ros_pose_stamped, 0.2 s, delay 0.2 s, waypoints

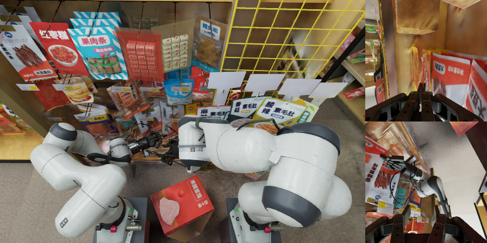R 263 108 712, 26 70 -66, -94 34 0, 50. L 484 118 444, 39 -92 8, 92 39 -5, 2. Camera -152 18 1682, 51 -1 -86, 0 -100 1
right_pose: {position: {x: 0.2625, y: 0.1076, z: 0.7116}, orientation: {x: -0.525, y: 0.746, z: 0.234, w: 0.336}}
right_gripper: {position: 0.0500}
left_pose: {position: {x: 0.4843, y: 0.1180, z: 0.4444}, orientation: {x: 0.359, y: 0.574, z: -0.418, w: 0.605}}
left_gripper: {position: 0.0021}

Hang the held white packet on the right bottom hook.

right_pose: {position: {x: 0.2635, y: 0.1085, z: 0.7125}, orientation: {x: -0.528, y: 0.745, z: 0.234, w: 0.334}}
right_gripper: {position: 0.0495}
left_pose: {position: {x: 0.4865, y: 0.1183, z: 0.4426}, orientation: {x: 0.363, y: 0.574, z: -0.422, w: 0.600}}
left_gripper: {position: 0.0000}
